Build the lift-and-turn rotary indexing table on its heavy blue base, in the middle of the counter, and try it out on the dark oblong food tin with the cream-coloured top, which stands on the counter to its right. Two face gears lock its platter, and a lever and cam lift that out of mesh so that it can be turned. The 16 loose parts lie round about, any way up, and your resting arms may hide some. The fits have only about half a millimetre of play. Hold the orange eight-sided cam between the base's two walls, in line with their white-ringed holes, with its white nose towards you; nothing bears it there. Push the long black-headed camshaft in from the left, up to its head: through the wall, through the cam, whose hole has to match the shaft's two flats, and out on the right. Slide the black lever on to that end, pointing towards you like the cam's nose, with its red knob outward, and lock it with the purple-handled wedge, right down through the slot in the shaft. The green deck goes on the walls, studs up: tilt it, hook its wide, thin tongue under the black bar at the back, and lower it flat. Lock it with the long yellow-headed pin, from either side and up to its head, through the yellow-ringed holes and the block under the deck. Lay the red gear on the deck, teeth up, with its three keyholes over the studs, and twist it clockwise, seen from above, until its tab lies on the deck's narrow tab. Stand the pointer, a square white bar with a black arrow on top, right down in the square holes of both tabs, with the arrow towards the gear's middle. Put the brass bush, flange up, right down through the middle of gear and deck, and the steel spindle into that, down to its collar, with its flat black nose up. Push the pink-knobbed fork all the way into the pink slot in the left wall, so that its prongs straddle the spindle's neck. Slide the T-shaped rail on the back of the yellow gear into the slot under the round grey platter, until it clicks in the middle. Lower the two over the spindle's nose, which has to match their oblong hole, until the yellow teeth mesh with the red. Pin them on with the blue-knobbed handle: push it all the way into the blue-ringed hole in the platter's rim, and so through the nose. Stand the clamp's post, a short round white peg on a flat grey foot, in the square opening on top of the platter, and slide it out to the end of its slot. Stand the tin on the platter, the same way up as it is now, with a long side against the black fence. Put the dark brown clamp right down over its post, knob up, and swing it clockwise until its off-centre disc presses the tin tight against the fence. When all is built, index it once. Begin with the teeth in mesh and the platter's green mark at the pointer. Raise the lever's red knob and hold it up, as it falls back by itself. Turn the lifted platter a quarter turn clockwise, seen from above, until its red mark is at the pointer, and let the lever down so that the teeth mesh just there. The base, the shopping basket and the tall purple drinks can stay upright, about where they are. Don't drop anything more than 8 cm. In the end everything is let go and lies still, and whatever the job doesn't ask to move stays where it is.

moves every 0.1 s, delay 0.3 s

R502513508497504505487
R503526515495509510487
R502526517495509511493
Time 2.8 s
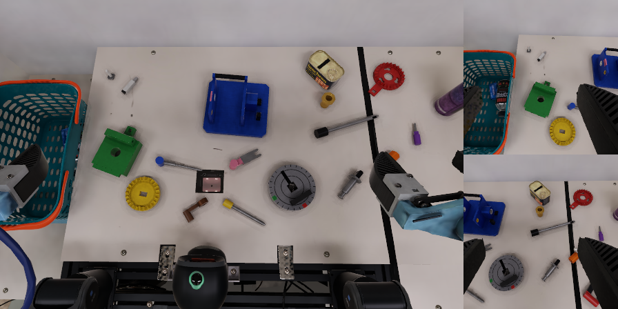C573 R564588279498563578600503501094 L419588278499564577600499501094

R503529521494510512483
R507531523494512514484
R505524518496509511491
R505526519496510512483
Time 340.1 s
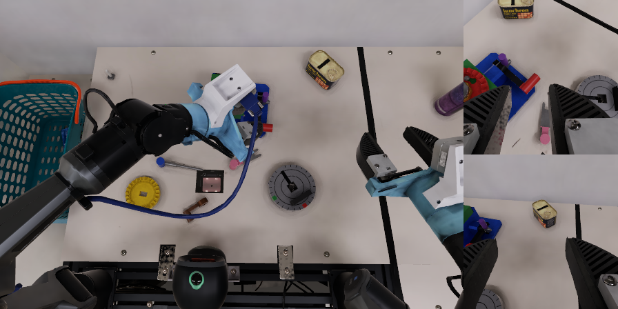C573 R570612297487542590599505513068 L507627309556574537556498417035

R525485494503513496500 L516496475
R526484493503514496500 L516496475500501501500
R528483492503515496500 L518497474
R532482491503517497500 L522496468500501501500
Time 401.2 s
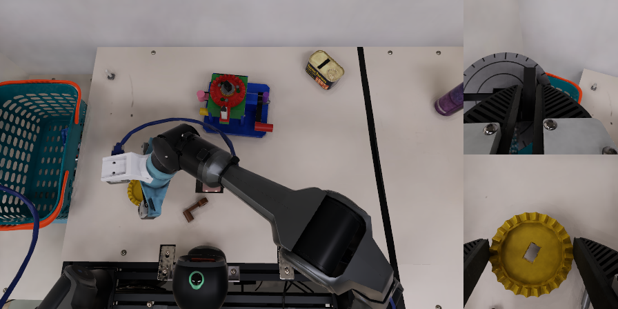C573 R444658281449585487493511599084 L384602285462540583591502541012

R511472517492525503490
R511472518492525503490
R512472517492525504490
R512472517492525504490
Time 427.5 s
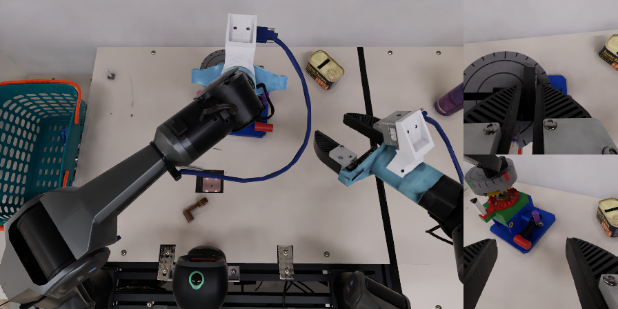C573 R548623306446543572584519552069 L502623333506575566599502489012

L499501499
hold
hold
hold
hold
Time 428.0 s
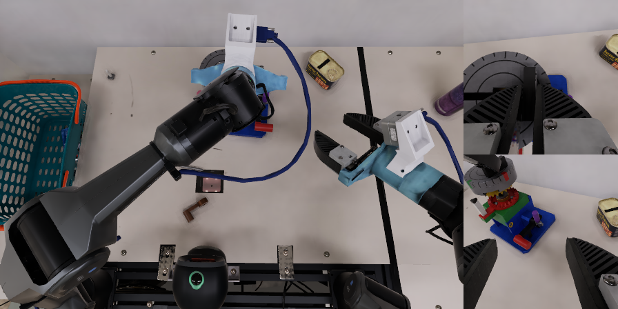C573 R548623306446543572584519552069 L501623333505575566599502489012

L500498499501500498490
L499496499502500498490
L500498498
L501499499502500498490
L502502501
L502503501502501499490
L502503501501501500490
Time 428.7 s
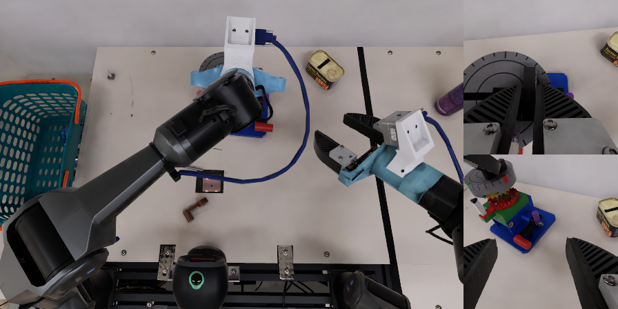C573 R548623306446543572584519552069 L501625332505576565599502490012

L501499501502501499490
L500497500
L501501500
L501504501501500500490
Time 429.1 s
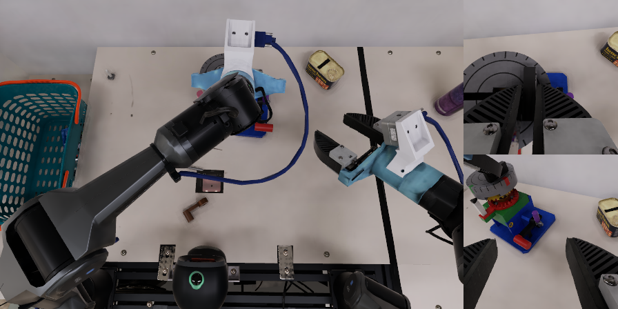C573 R548623306446543572584519552069 L501626332505576565599501490012

L501505501
L501505501
L501505501
L501505500
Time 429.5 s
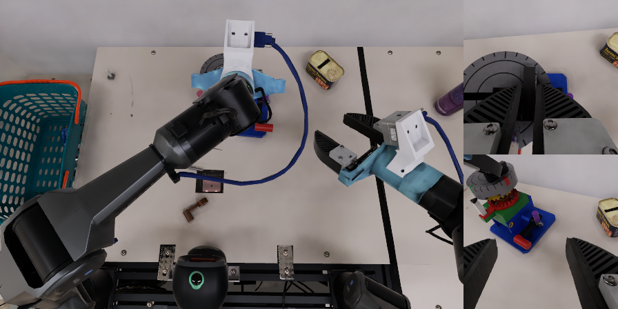C573 R548623306446543572584519552069 L501626332506575566599501490012

L501505500
L501505500
L501504500
L500503500
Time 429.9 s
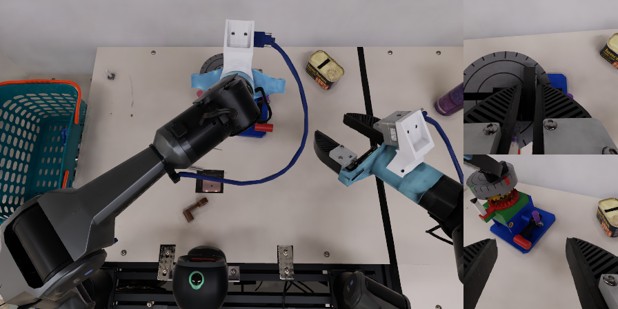C573 R548623306446543572584519552069 L501626333506575566600501490012

L500502499
hold
hold
hold
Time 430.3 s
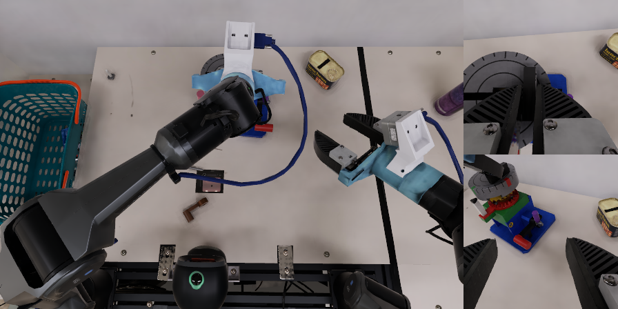C573 R548623306446543572584519552069 L502627333506575566599501490012

hold
L498504500498501501490
L498507501497501502490
L497508501497501502490
L497507502
L495505504499498500490
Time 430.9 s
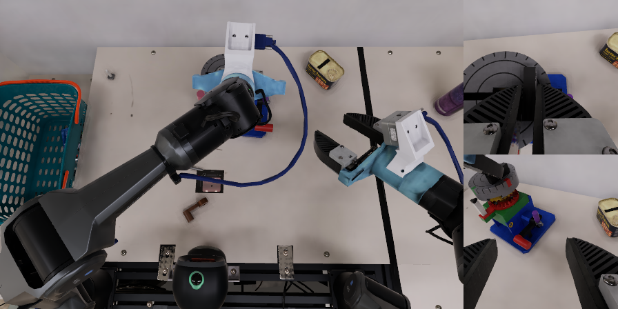C573 R548623306446543572584519552069 L502627333506575566599501489012

L495502503
L495502503
L495502503
L495502503
